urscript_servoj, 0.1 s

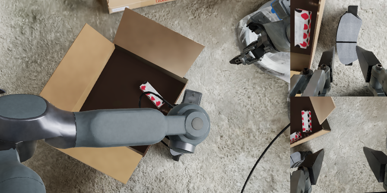R joints 19 30 -95 86 88 -29 -20, 422 -263 201, 8 43 -90, 53 -78 -33, 61. L joints 12 -80 77 -90 -130 19 -70, 241 -71 103, 1 0 -100, -41 -91 0, 32. Camera 136 38 1331, 19 -3 -98, -15 -99 0
servoj([0.3249, 0.5164, -1.6575, 1.5092, 1.5386, -0.5096, -0.3483]) # right
rq_move(101) # right
servoj([0.2153, -1.3919, 1.3474, -1.5691, -2.2722, 0.3277, -1.2141]) # left
rq_move(174) # left

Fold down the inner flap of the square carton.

rq_move(96) # right
servoj([0.1943, -1.2904, 1.3352, -1.6707, -2.2299, 0.2820, -1.1975]) # left
rq_move(255) # left
